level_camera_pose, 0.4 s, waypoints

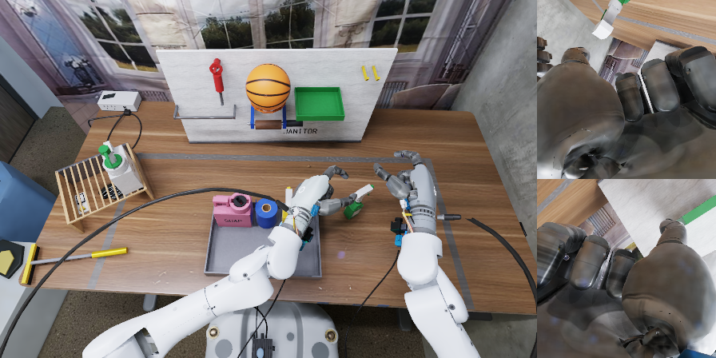R 296 620 425, -43 50 75, -87 1 -50, 54, tips -62 -129 237, -60 -194 238, -27 -138 139, -6 -140 136, 14 -147 129. L 204 672 383, 82 51 24, -27 -2 96, 45, tips -63 129 238, -64 186 239, -27 136 142, -7 138 139, 12 145 130. Camera 853, -1 85 52, 100 1 0
R574655356457550575413501450054t500500500i500500500m500500500r500500500l500500500 L551668346582551524473498596045t500500500i500500500m500500500r500500500l500500500

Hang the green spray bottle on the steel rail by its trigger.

R574655356457550575413500450052t500501500i500499500 L553673344584550522474500597044
